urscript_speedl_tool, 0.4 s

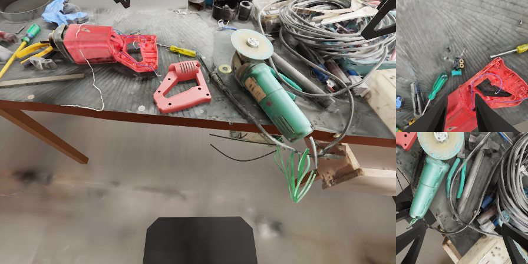R 291 147 298, -27 94 22, 64 0 77, 99. L -191 220 512, 3 100 5, 75 1 -66, 35. Base. Camera 329, 1 87 50, 100 -1 0

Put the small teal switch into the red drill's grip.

speedl(in_tool([0.000, 0.000, 0.000, 0.00, 0.00, 0.00]), a=5) # right
rq_move(2) # right
speedl(in_tool([0.022, -0.017, 0.065, -0.02, -0.12, -0.04]), a=5) # left
rq_move(164) # left
set_base([0.000, 0.000, -0.004])
